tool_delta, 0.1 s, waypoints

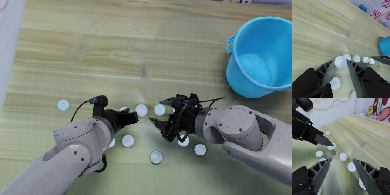R 34 772 189, -68 64 36, 57 15 81, 54. L -59 794 185, 27 84 48, 93 -36 11, 33. Camera 862, 1 96 28, 100 -1 0

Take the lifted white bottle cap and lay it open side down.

R508486474507519503501 L497525471478491484467
